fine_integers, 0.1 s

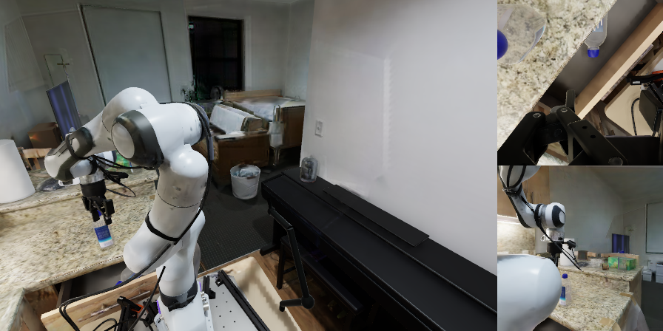R 319 199 202, -10 2 -99, -79 -61 6, 66. Camera -576 45 757, 80 -43 -41, -47 -88 0
31946,19930,20166,27987,-13712,-1558,6591

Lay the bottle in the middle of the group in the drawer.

36189,19313,23692,28438,-14744,-4334,6578
